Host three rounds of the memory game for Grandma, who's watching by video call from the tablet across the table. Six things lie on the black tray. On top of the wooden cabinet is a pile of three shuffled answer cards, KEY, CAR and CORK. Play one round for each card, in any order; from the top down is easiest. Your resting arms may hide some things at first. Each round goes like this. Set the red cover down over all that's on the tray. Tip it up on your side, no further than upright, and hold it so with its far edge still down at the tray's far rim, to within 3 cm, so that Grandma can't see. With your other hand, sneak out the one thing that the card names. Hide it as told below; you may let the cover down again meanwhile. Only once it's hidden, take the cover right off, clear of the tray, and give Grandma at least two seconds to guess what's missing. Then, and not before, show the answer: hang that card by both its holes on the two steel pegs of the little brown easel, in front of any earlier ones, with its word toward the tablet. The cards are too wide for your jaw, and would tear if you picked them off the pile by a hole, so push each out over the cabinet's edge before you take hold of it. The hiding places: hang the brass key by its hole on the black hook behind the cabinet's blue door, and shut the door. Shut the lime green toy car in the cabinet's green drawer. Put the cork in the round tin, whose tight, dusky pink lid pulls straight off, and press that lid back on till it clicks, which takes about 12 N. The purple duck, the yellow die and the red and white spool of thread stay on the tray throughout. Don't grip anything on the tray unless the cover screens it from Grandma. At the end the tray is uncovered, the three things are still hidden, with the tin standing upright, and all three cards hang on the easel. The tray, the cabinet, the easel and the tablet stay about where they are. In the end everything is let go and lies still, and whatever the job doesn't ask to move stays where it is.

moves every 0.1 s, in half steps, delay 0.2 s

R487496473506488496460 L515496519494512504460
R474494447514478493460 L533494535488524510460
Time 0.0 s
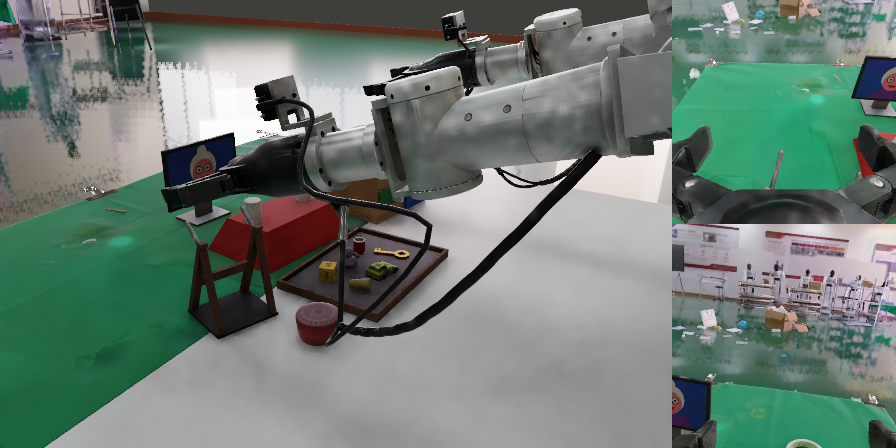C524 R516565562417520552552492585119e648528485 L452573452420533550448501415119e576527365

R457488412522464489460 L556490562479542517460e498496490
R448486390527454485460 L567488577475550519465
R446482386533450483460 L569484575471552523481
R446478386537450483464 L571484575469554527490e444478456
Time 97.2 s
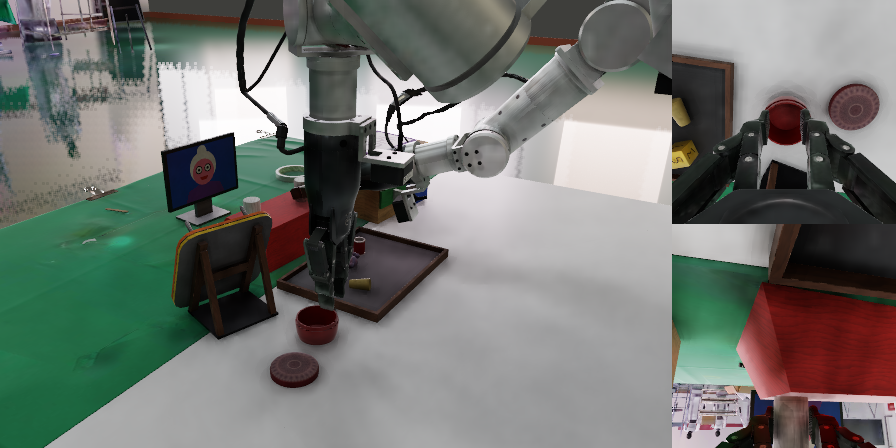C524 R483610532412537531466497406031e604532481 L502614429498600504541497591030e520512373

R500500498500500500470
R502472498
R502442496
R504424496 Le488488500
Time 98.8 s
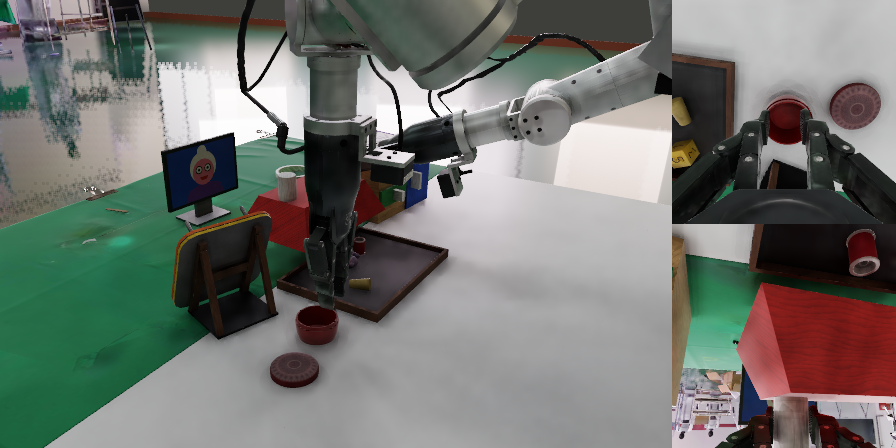C524 R502594516412538528469497405031e638530466 L501614429498600504541498591030e517509373

R585494427498494500490
R579504433500494500490
R560506448
R537516469
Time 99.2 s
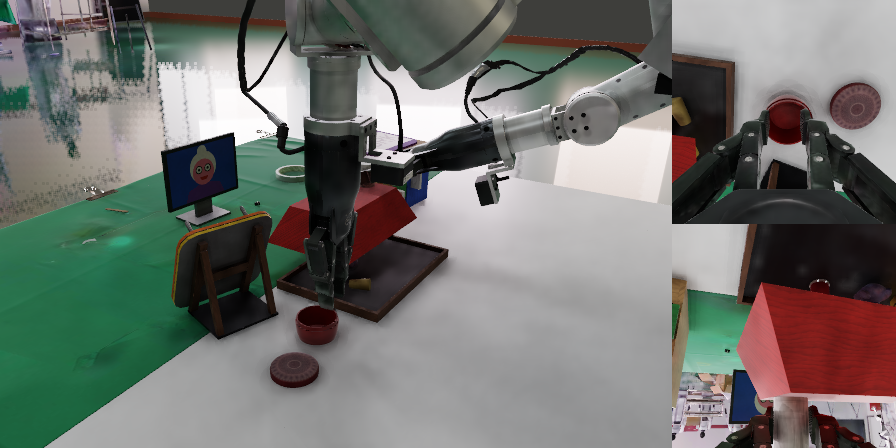C524 R517594504411538524473497404031e649526462 L502614429498600504541497591030e517509373

R525530479 Le490490500
R508546488 Le490488500
R500562494 L496498498
R496554498500498502490
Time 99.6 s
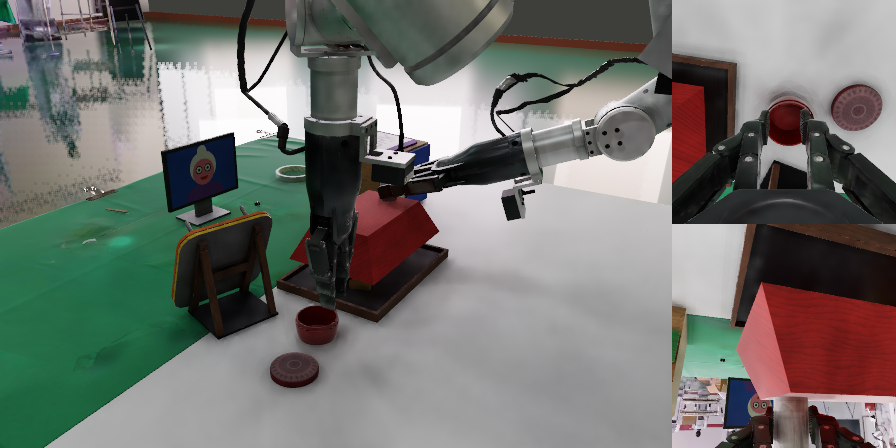C524 R523600499411538524473497404031e651525461 L502614429498600504541498591030e516508373

R496540498e473518525
R496518500
R494502500
hold
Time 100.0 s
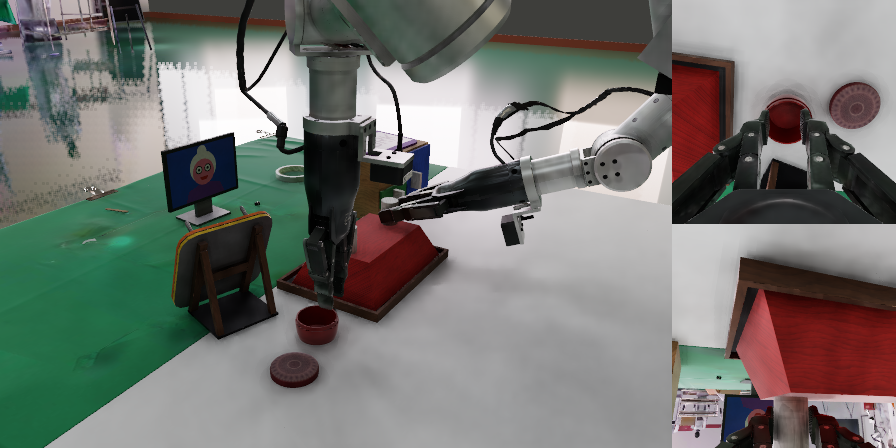C524 R523608499410537523474497404031e647527464 L501614429498600503541498591030e516507373

hold
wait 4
R494482506496498494490
R488462510492498488490
R479450513487500483490
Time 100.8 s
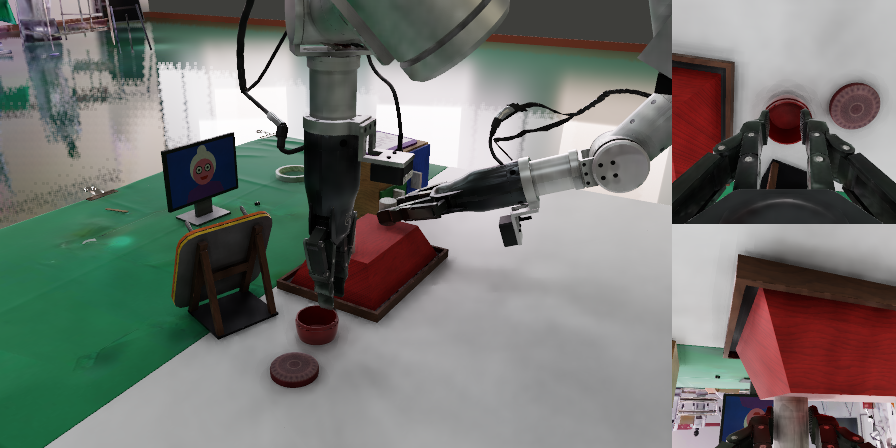C524 R521608499411539522474496403031e647527464 L502613429498600504541498591030e515507373

R471444519485502479490
R465446527485502477490
R461452529483502477490
R457456530483502477490
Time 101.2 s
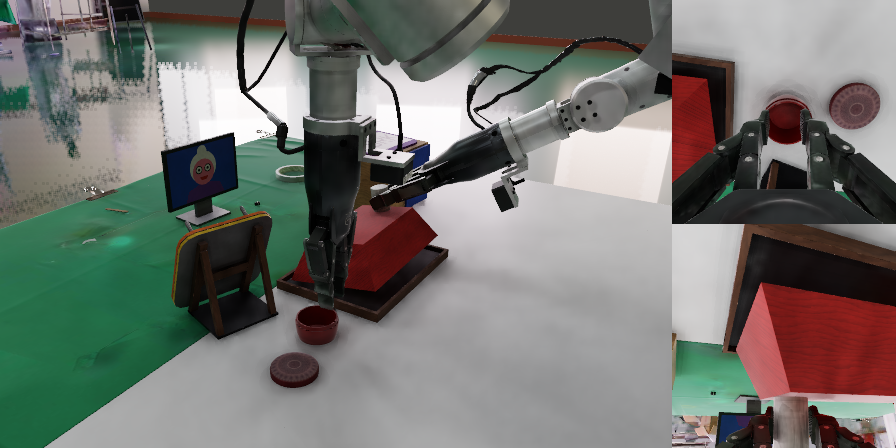C524 R518602501420557516474491404031e648527465 L502613429498600504541498591030e515507373

R457460530483502477490
R463470525485502481490
R465478523488502488490e441520570
R471486519490502488490e449512576
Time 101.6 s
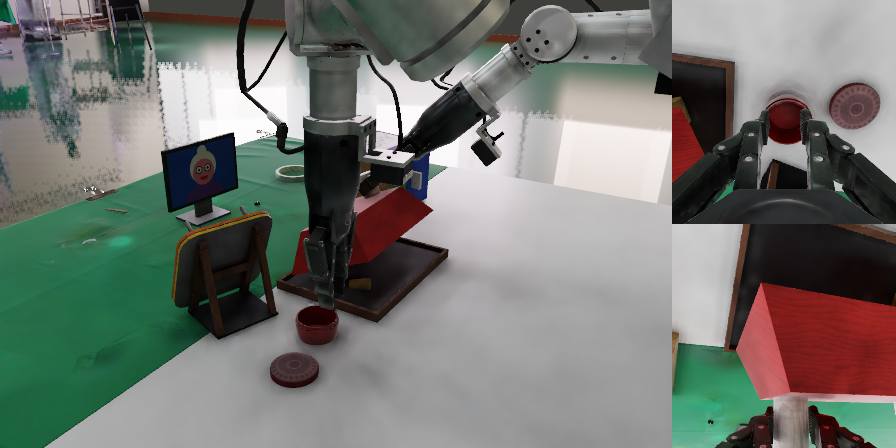C524 R513597506432573508471484406031e637531471 L502613429498600504541498591030e515507373

R473488519495498486490 Le492492502
R471488515492500488490 Le492490502
R471488515490502490490e442498560
R471490515490502488490e441492568 L502502504
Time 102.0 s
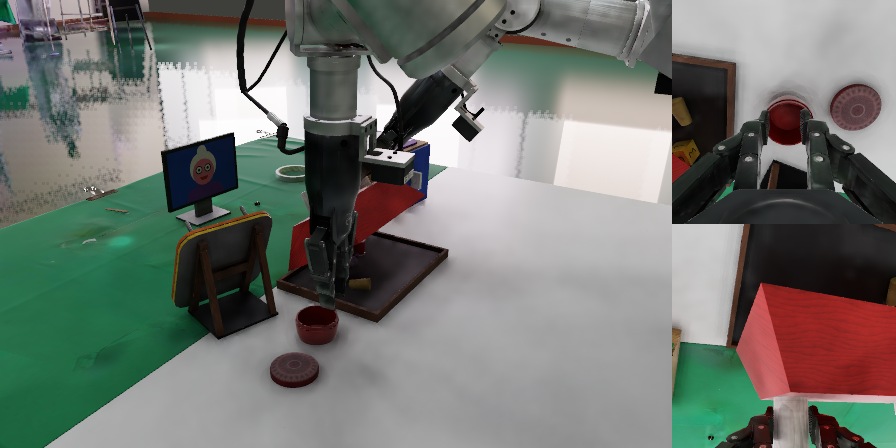C524 R509596508441581503469481407031e625533483 L502613429498600504541498591030e515507373

R473492523495500486490 L502502506
R465492523489500484490 L511504524500496498500
R461494523485500479490 L516504541500494498500
R455496530483502477490e389448574 L525506573500490500500
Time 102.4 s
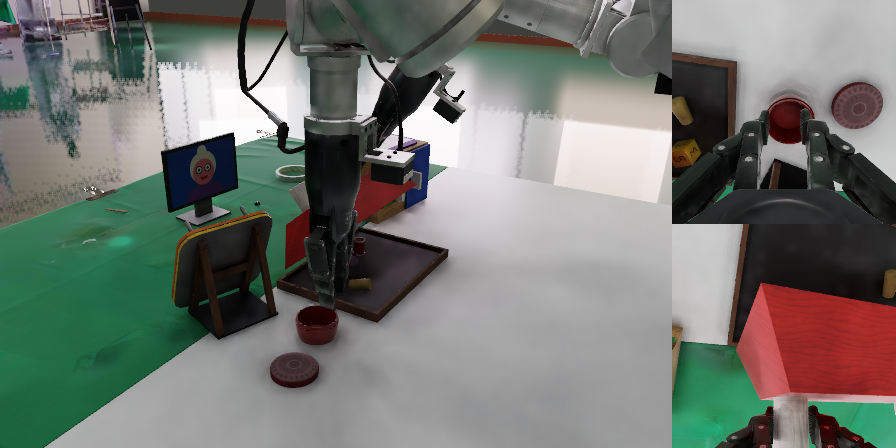C524 R505597510451587496466477409031e610530495 L502614431499600503540497592030e515508376

R455502528483502473490e385432576 L531510591498486500500
R461508537485502471490 L538512601500486498500
R461506529483502473490 L532512597500486498500
R469508515485502477490 L527510577498488500500
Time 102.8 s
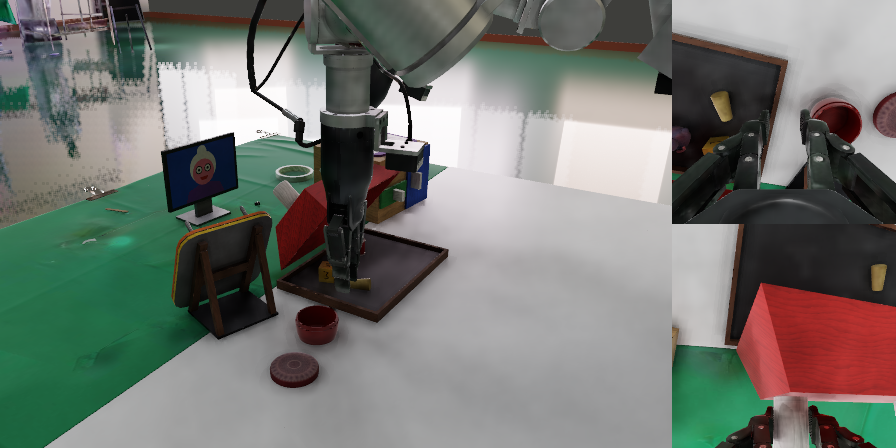C524 R498598516469594485461473412031e588518506 L509616448499600503531497595030e516512390

R480510509487502481490 L520508561498490500500
R488506500490500490490e450434512 L509504530
R496498500 L498500508
R500500504e502500502 L494500498
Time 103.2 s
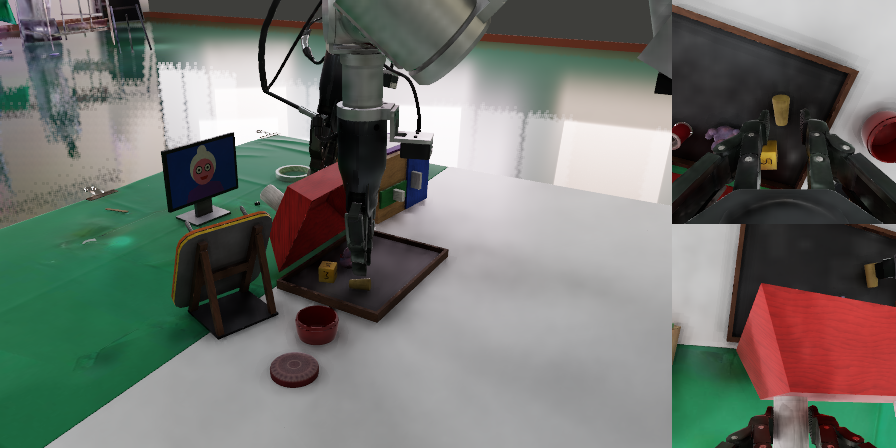C524 R493600517481595476457469415031e571503510 L515617461500600503524497597030e519514403

L496500500
L494500500
L494500498
hold
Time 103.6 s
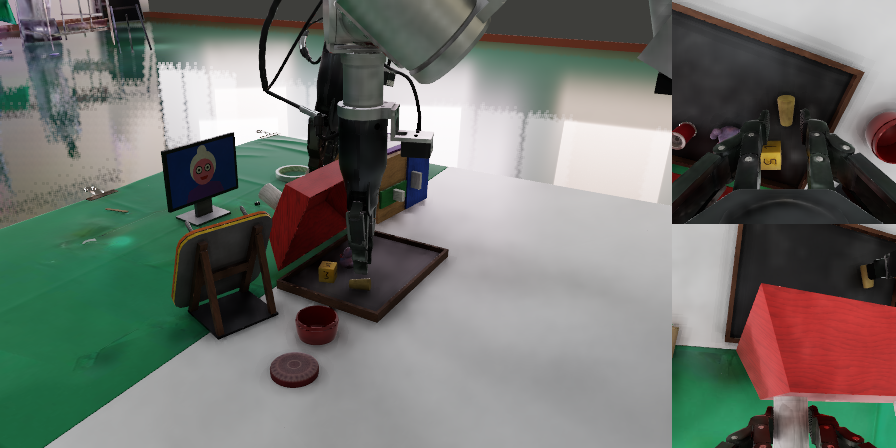C524 R493600518481595476457470415031e569500511 L514617461500600502524498597030e519514404

hold
hold
hold
hold
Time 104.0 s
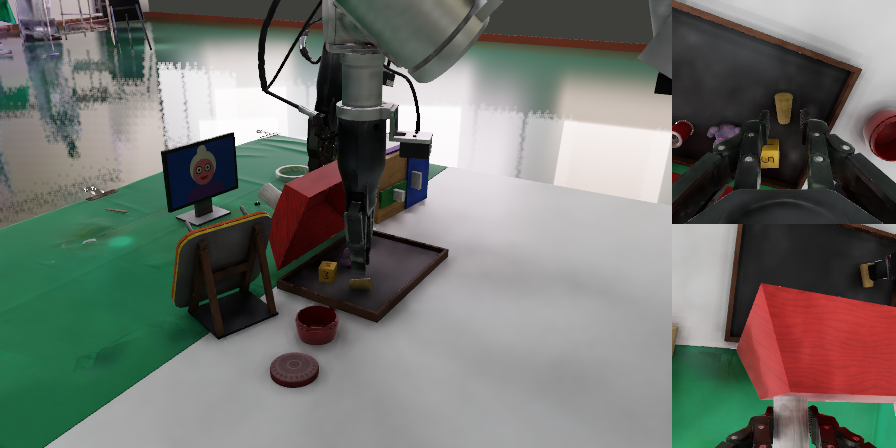C524 R493600518481595476457470415031e569500511 L514617461499600502524498597030e519514404

L500524500
L500548500
L502548496498502500500
L502538496
L500520498
L502508496
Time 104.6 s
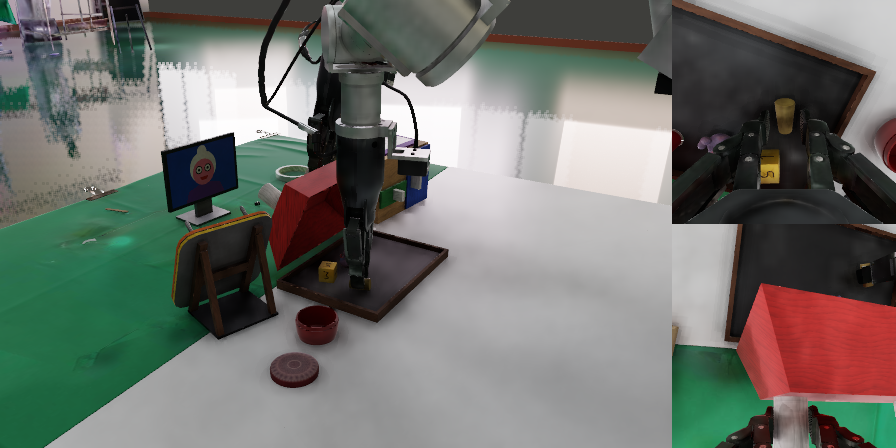C524 R493600518481595476457470415031e569500511 L513625461499600503524498597030e520515405

L502502500500502500470
L502502500500502500470
L502500500500502500480
L502500498500502500483
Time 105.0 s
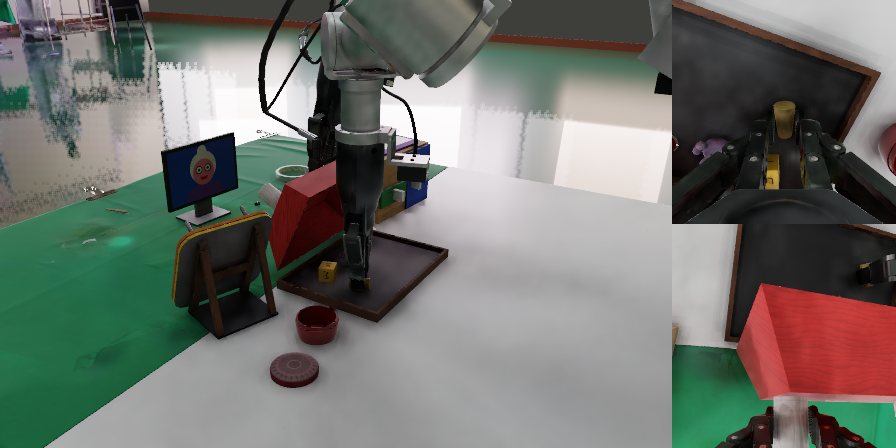C524 R493600518481595476457470415031e569500511 L513626461499600502525498597017e521515406

L500502498500500500483
L498502498500500500483
L498476500
L496450500
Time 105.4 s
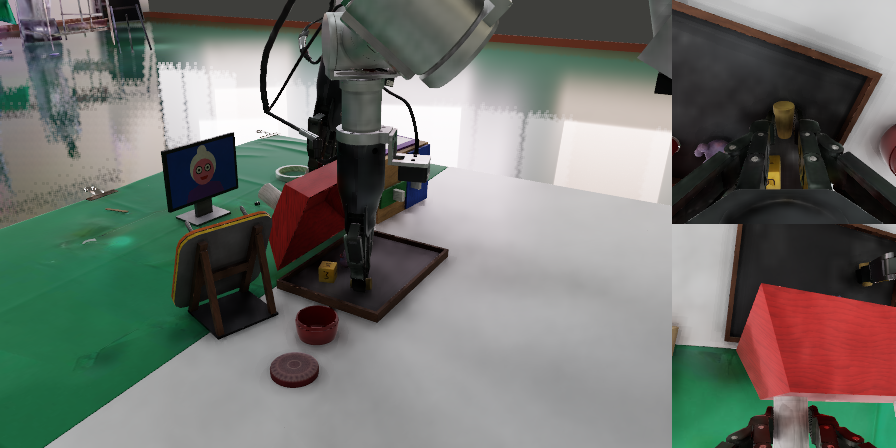C524 R493600518481595476457470415031e569500511 L514626461500600503525498597017e521515405

L490450494502502502490
L485462481
L474478449502510502490
L463488431502516504490
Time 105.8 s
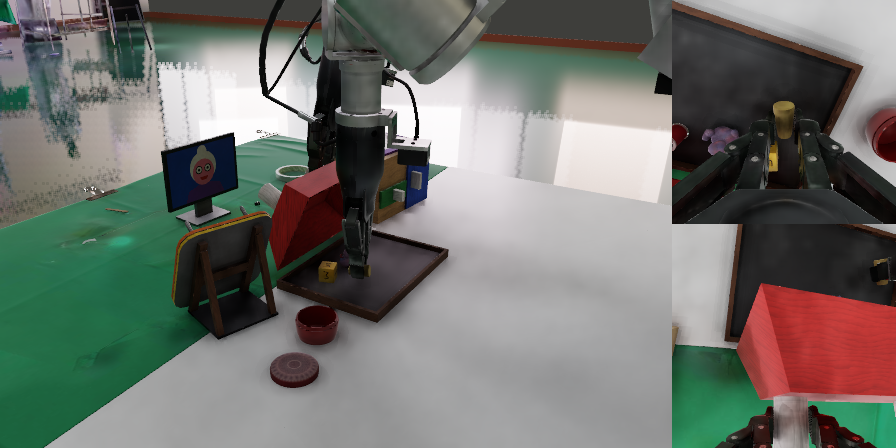C524 R493600518481595476457470415031e569500511 L512618458498600502527498596017e518513400

L448494402502528506490
L444494390504540506490
L448500398502532506490
L465506423502520504490
